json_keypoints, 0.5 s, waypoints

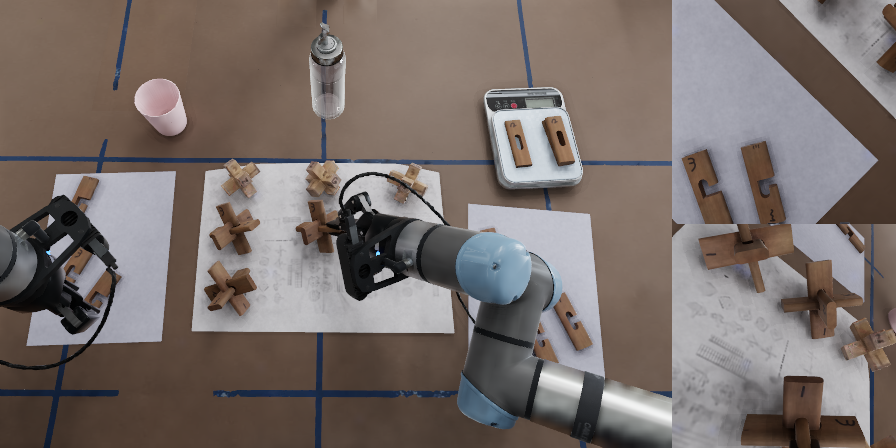R 449 -31 61, 41 58 -70, 77 19 61, 10. L 320 329 110, 0 0 -100, -69 -72 0, 46. Camera 182 -25 809, 34 -1 -94, 0 -100 1
{"right": {"points": [399.7, -100.2, 145.2, 437.5, -33.5, 51.7, 460.5, -27.8, 69.9]}, "left": {"points": [320.7, 329.3, 229.6, 297.4, 305.7, 109.7, 342.9, 353.2, 109.5]}}

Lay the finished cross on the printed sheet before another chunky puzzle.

{"right": {"points": [397.5, -98.5, 143.4, 427.3, -33.9, 43.4, 467.0, -24.0, 74.9]}, "left": {"points": [313.1, 376.9, 183.5, 296.3, 348.0, 63.6, 328.6, 405.9, 63.4]}}
